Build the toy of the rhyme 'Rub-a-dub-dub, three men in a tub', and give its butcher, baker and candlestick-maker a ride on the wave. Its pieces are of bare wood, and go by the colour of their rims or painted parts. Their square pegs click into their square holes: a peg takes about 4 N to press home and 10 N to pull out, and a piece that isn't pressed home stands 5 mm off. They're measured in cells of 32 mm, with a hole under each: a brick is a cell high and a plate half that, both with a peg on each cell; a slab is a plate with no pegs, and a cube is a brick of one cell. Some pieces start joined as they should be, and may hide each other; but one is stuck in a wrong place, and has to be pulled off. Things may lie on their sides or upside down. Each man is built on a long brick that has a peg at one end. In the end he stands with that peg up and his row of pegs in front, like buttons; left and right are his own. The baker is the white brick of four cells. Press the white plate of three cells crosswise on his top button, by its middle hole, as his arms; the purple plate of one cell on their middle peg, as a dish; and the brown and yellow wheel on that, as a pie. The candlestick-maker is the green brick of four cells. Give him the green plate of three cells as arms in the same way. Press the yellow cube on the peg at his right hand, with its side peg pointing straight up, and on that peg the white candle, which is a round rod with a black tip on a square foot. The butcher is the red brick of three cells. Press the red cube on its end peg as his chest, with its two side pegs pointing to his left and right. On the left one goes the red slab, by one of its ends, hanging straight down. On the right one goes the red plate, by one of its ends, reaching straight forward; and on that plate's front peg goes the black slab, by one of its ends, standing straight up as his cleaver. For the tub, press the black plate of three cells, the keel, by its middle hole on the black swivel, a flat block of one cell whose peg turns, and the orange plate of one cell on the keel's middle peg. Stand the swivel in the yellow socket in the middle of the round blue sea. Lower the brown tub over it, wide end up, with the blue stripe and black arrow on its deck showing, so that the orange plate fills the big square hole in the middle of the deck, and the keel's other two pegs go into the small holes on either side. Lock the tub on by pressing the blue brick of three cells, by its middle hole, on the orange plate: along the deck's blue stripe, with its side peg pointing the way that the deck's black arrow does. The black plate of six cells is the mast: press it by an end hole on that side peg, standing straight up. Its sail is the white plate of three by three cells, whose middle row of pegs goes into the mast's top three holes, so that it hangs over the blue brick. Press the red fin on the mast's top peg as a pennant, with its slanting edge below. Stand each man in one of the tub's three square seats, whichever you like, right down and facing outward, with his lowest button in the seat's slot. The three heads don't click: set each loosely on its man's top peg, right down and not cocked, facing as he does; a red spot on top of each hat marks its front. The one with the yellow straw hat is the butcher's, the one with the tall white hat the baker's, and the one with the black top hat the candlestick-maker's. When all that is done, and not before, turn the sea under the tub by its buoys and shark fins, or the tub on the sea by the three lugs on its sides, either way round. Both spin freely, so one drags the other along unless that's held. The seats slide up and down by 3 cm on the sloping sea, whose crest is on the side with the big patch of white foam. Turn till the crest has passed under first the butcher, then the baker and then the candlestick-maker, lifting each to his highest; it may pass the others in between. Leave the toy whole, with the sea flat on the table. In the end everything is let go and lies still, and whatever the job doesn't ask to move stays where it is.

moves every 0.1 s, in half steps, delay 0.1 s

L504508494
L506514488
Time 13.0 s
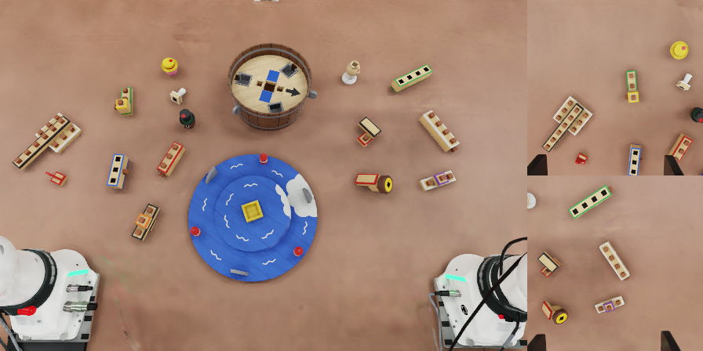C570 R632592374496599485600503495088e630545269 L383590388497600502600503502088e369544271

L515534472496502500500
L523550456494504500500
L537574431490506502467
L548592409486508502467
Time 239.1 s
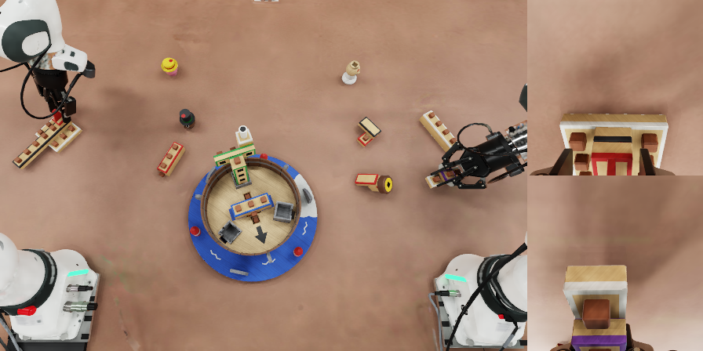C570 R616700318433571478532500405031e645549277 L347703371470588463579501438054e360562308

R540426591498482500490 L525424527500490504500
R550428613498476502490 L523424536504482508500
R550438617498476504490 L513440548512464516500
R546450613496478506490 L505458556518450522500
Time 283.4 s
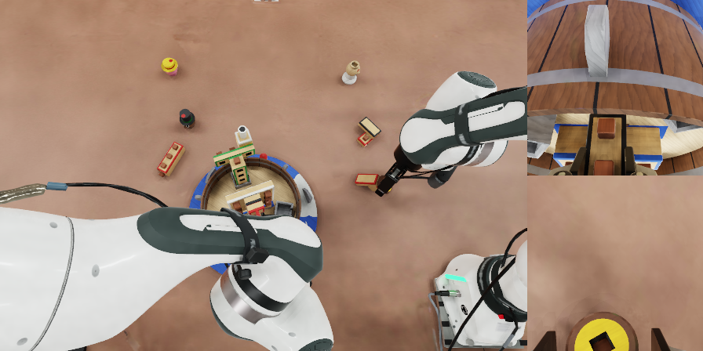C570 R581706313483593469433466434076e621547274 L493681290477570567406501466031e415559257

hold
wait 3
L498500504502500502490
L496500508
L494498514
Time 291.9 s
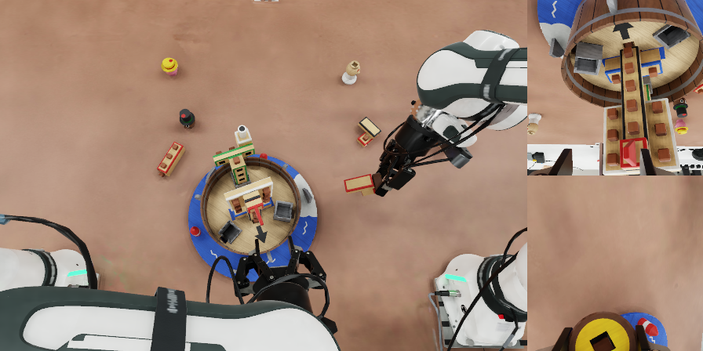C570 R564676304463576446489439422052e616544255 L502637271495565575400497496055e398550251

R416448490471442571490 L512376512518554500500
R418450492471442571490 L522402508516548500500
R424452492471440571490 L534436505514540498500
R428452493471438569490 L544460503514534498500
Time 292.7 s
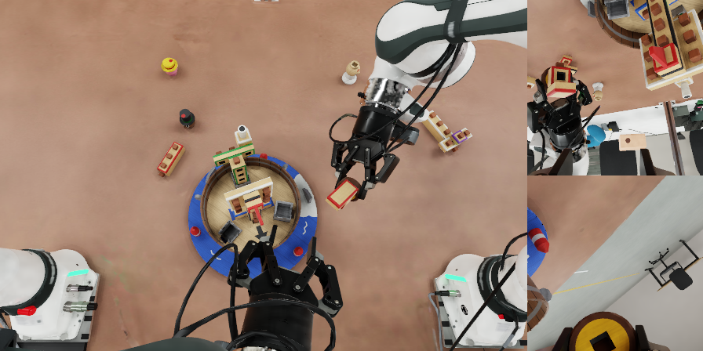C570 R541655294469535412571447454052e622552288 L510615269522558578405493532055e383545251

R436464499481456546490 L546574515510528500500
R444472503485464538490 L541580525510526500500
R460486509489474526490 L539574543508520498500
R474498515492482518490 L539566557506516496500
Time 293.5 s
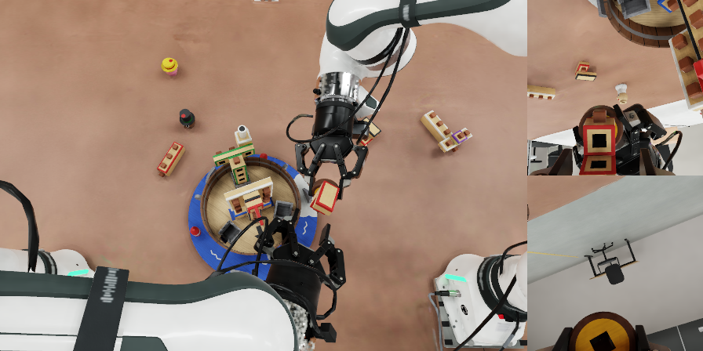C570 R527643290485519403592467479052e618562303 L519632279531555577412487545055e390547253

R506526520 L520520516502506492500
R506526520 L518512506502506492500
R502522518 L516506502502506492500
R500518514 L514504500502506490500
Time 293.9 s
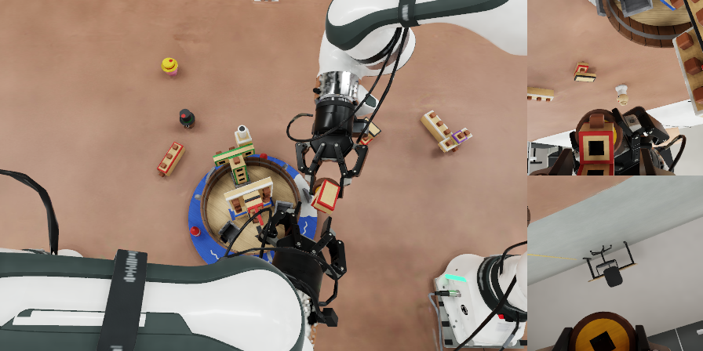C570 R528645291486520403592467480052e618564304 L520634282531555577412487545055e392547254

R500512510 L514506500502506490500
R500508504 L514506500500504492500
L508508502500504494500
R502496496 L504508502
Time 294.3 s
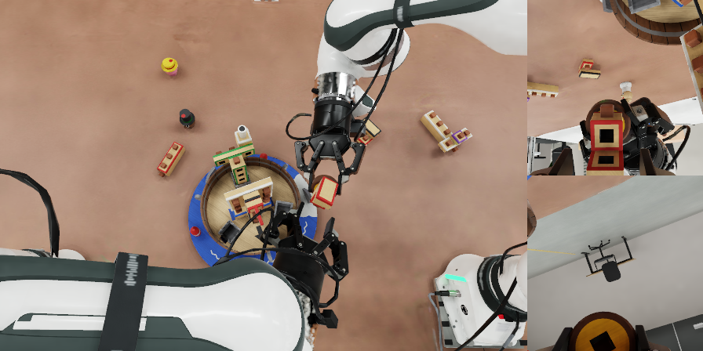C570 R528647293486517402593468481052e619567308 L521634282534554577412489547055e392547254

R502494496 L502504502
R502494496
R502496496
R502496496
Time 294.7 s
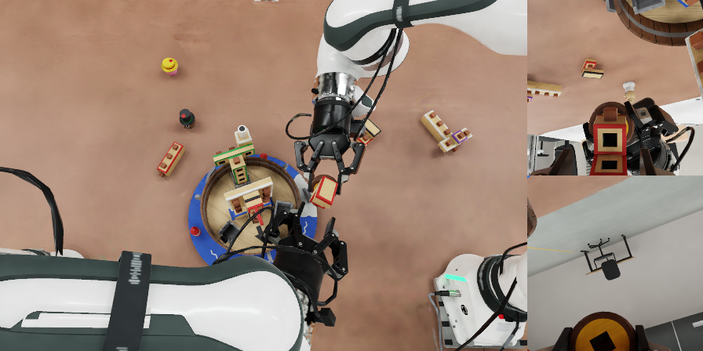C570 R527647293486517402593468481052e619567308 L522635282536554577413490547055e392547254

R502496496
R502498496
R502498496
R502500496
R502502494
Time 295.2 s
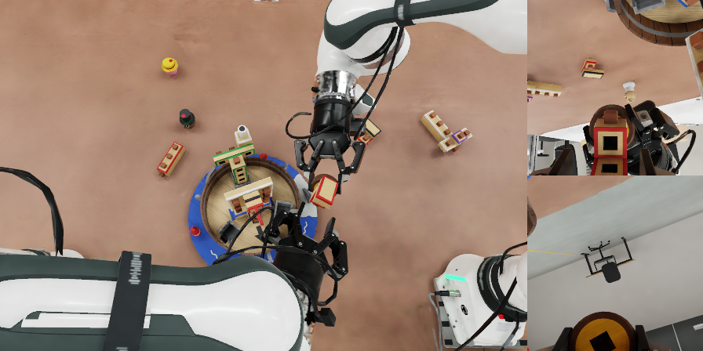C570 R527646293486518403593468481052e618567307 L522635282536554577413490547055e392547254

R502504494
R502504496
R500504498
hold
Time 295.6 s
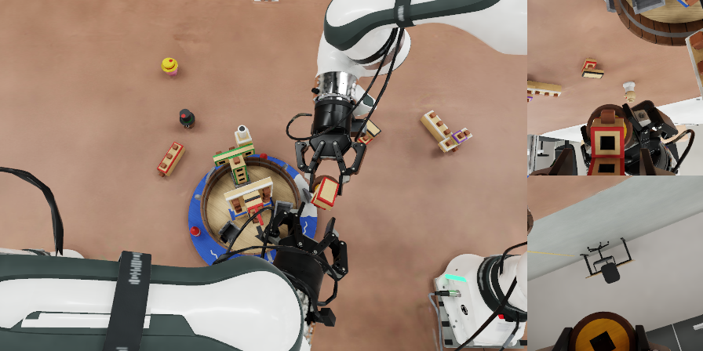C570 R528646292487518402592467482052e618566307 L522635282536554577413490547055e392547254

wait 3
L504504506
L508510514498498498500
L514518524
L517524530
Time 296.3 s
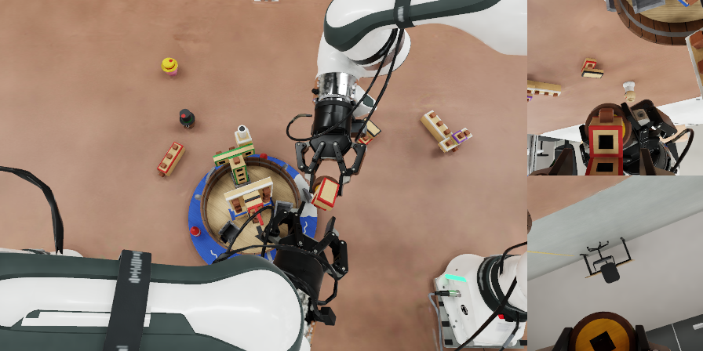C570 R528646292487518402592467482052e618566307 L522635283536554577412491547055e392547254

L519528530
L518528522
L518528518
L518526514
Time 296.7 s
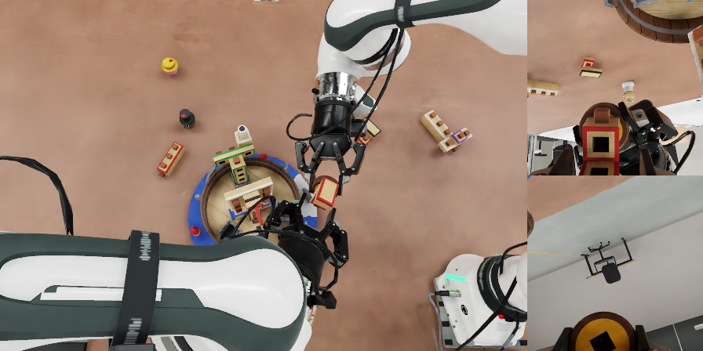C570 R528647292487518403592467481052e618566307 L523637287535554577412491547055e393548255

L520524516
L518522514
L518522514
L518522516
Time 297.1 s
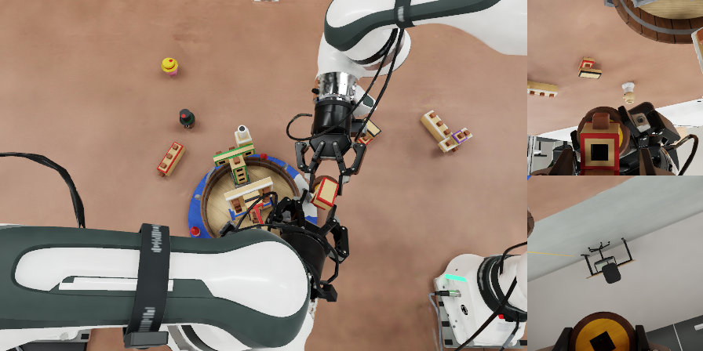C570 R528647292487518403592467481052e618566307 L524638289535554577412491547055e395548256

L518518512
L516516508
L514514504
L514512502
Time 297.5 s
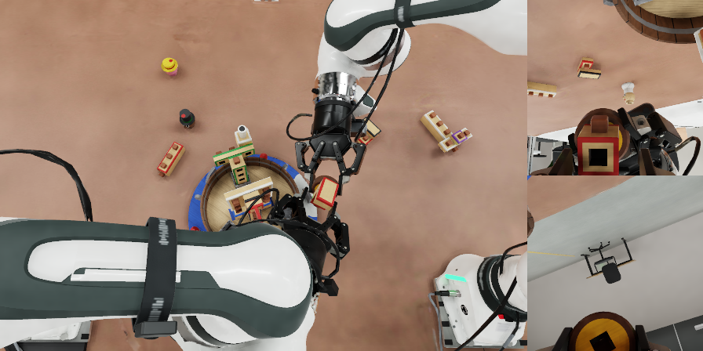C570 R528647292487518403592467481052e618566307 L524639290535554577412491547055e396549256

L514512502
L512512502
L508510502
L506506500
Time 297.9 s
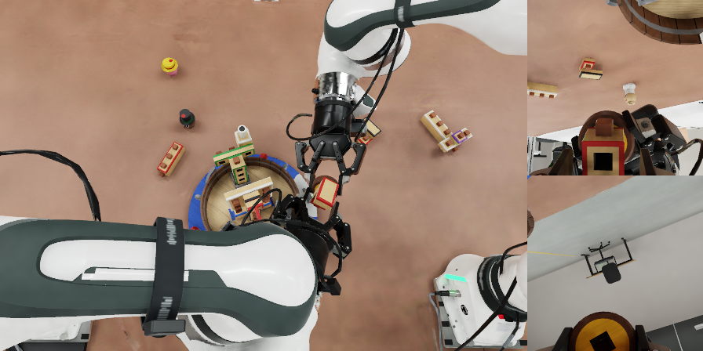C570 R528647292486518403592467481052e618566307 L526640290535554576412491547055e397549256

hold
hold
L498496500
L496496500
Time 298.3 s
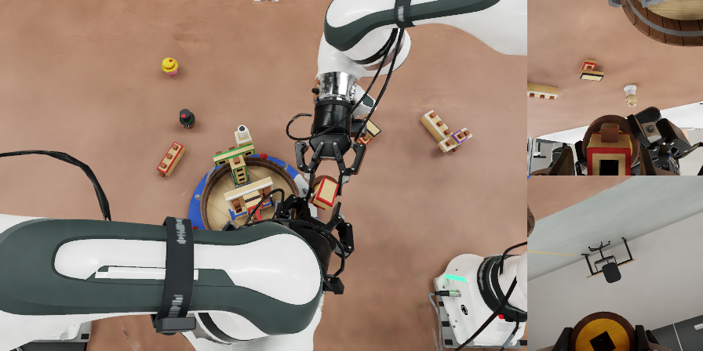C570 R528647292486518403592467481052e618566307 L526641290535554576412491547055e398550256

L496498500
L496498500
L496498500
L496498500
L496498500
L496498500
L496498500500500500460
L496498500500500500460
L496498500500500500460
L496498500500500500462
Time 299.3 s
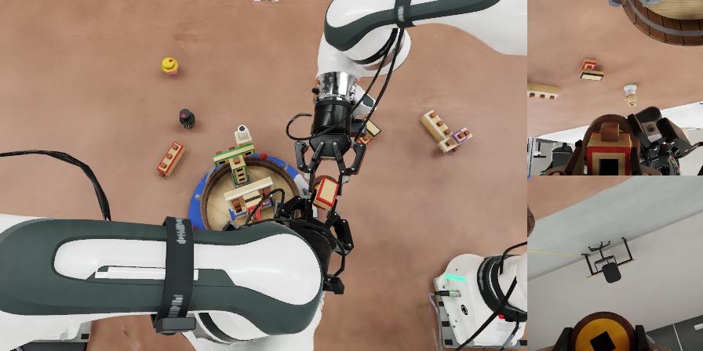C570 R528647292486518403593467481052e618566307 L526641291535554577412491547034e398550256

L498496496500500500468
L498496496500500500468
L498496496500500500468
L498496496
L498498496
L498498498
L498498498
L498498498
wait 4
